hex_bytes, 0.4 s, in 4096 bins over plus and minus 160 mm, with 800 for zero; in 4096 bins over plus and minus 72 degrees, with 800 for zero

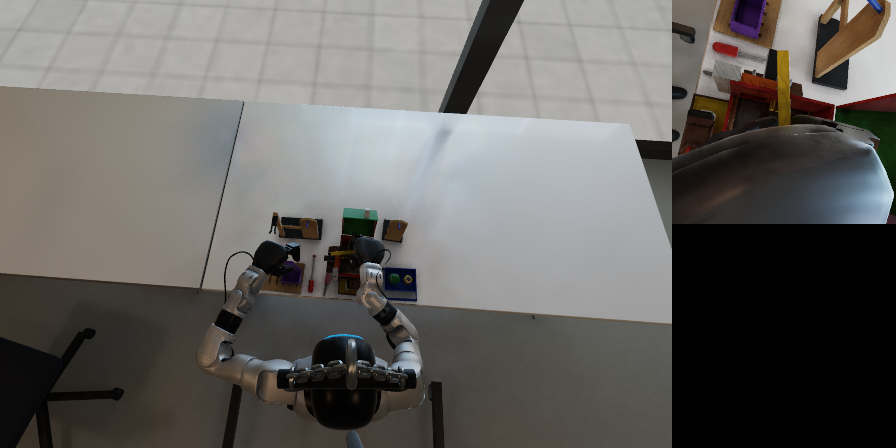R 55 985 335, -51 83 21, -7 -28 96, 8, tips -28 76 131, -26 88 123, -56 39 53. L -121 952 290, 59 81 -4, 53 -35 78, 18, tips 28 70 127, 29 94 123, 58 42 50. Camera 1137, 0 92 40, 100 0 0

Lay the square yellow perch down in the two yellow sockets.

7287CA7F8861750934FFF8008008008008008008008008007D07C77F4A6480B94EC03800800800800800800800800800
